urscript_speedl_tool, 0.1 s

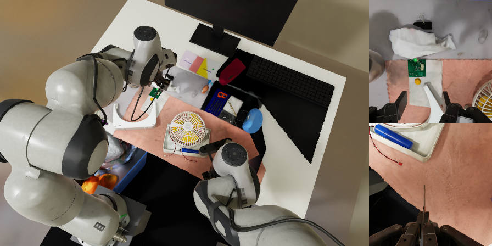R 129 1012 140, 0 100 -1, 95 0 32, 4. L -123 972 510, 0 100 0, 89 0 -46, 57. Camera 1102, 0 94 33, 100 0 0

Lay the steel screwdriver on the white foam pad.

speedl(in_tool([0.000, 0.001, -0.004, 0.00, 0.00, 0.00]), a=5) # right
rq_move(255) # right
speedl(in_tool([0.000, 0.000, 0.000, 0.00, 0.00, 0.00]), a=5) # left
rq_move(89) # left
